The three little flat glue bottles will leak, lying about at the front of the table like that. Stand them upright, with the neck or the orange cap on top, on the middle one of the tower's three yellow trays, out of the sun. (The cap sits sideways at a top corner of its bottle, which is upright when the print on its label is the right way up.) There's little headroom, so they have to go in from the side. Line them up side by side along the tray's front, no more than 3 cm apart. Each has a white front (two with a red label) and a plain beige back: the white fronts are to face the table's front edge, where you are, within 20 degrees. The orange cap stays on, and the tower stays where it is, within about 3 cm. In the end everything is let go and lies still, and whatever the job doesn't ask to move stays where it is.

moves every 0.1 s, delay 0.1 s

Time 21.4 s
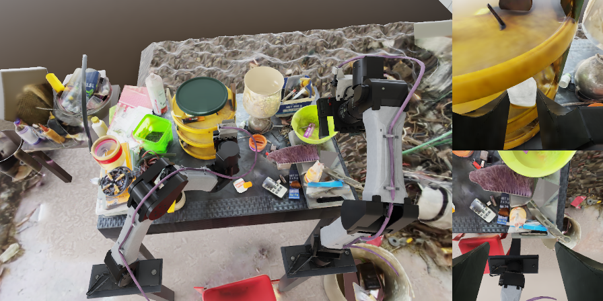C557 R577661365499590544600498507087 L494704403485500599599499515034

L500501500500500499515
L504501498
L504501498
L504501498
L504501498
L503501498
R486506501502499501500 L505499491499503500500
R473513502504498502500 L506498485499504501500
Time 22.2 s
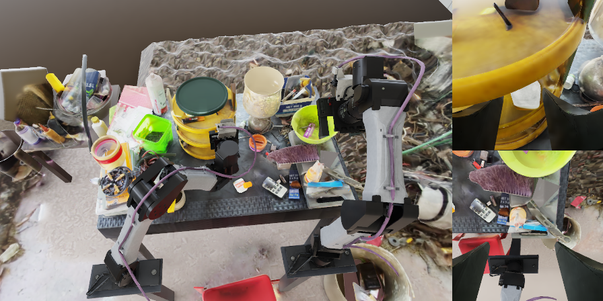C557 R577661365498590544600498507087 L493704403483501599599499517051

R463517500505498502500 L506497479499505502500
R473510495504500502500 L506496480499505502500
R474509495505502502500 L508495473498506503500
R471512498506502502500 L508494467498508503500
R464516498506501503500 L509492461498509504500
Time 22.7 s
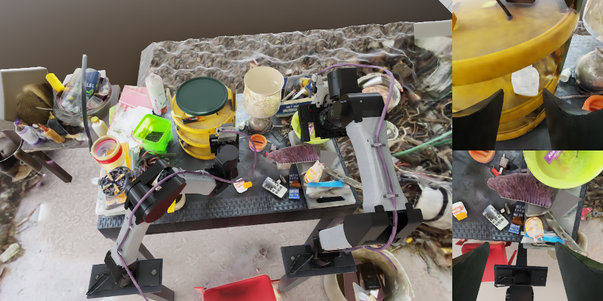C557 R562668367492586550599500515087 L494705396488503599599501512051

R476512497504502502500 L507487471500507501500
R477511497504503502500 L497484476500505500500
R473512499506502502500 L486479480501504500500
R466515499506501503500 L479470480502504498500
R477511498504502502500 L486469485503503497500
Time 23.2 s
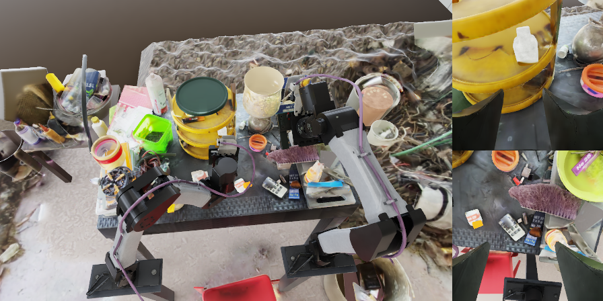C557 R549674367488583555598502519087 L492706386494506600600506506051

R478512499504503502500 L480469489503502496500
R473512500506503502500 L471472490502502497500
R467516499507501503500 L463471489502502498500
R478511498505502502500 L470471494503501497500
R480511499505503502500 L470473494503501497500
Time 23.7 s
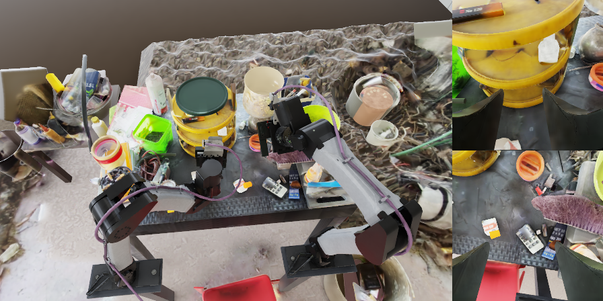C557 R535681368483579559597504523087 L482699381496506600600505504051

R474511502506503502500 L467476492
R467516501506501502500 L460474491
R478514500504502501500 L470474494503501498500
R479519501503502500500 L472475493503501498500
R474520503504502501500 L468479492
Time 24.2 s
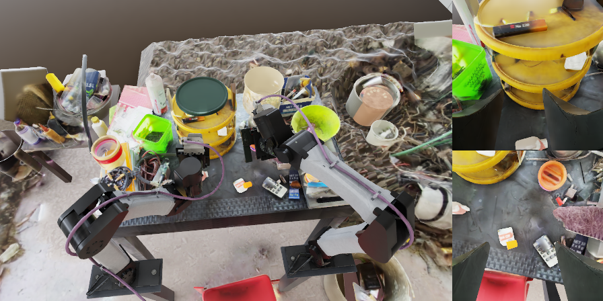C557 R523685368479573565597505526087 L470693379496506600600503504051

R467523502505501501500 L460477490
R478520501503502499500 L471476493504502498500
R479519501503502499495 L472477492504502499500
R474518503505502501495 L469481491502503500500
R467522502505501501500 L461479489
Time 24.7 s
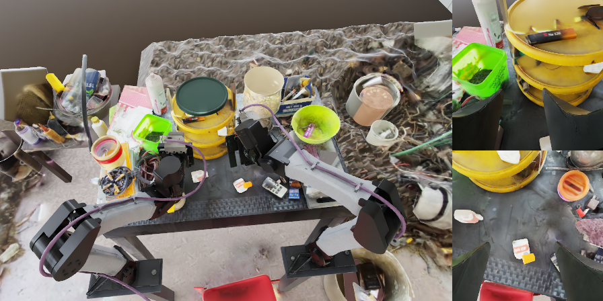C557 R510691369475567569596506529084 L456688377495506600600502505051

R479521500503501499500 L472478492503502499500
R479521501503502499500 L474479492503503500500
R474519503505501501500 L471483491502503501500
R467523502506500501500 L463480489503503500500
R479521500503501499500 L475480491504503500500
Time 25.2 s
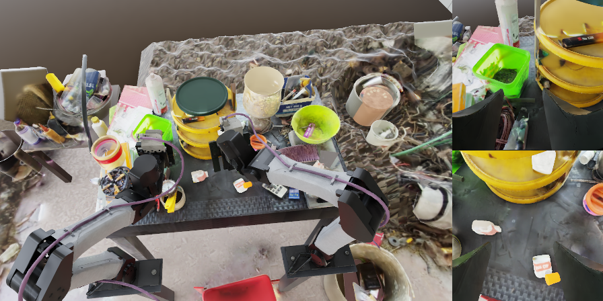C557 R495697370470561573594508533083 L441683375494507600600502506051

R480521500503501499500 L490486494503504500500
R474519503505501501500 L500495496502504501500
R468523502506500501500 L500496497502503502500
R478521500503501498500 L499495496
R478519501504501499500 L497495496
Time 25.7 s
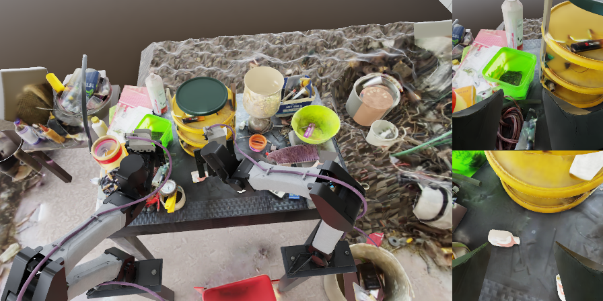C557 R483705370466556576593507537083 L438680374497506600600501503051

R474513505506501501500 L497495497
R470512505506500502500 L497494497
R474509504505500501500 L498495498
R481506505504500500500 L499498499
R488504505503501499500
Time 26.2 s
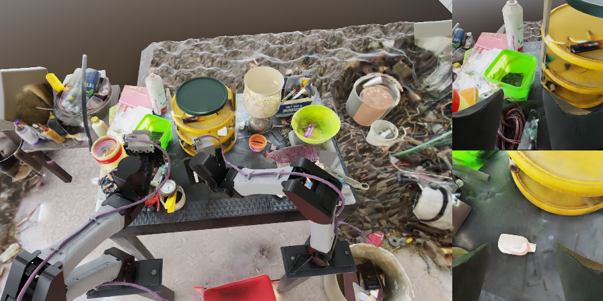C557 R474714370465553577592506538083 L437679373497504600600502502051

R492505504502501498500
R492504504
R492503503
R492502503503501500500
R493502503502501499500
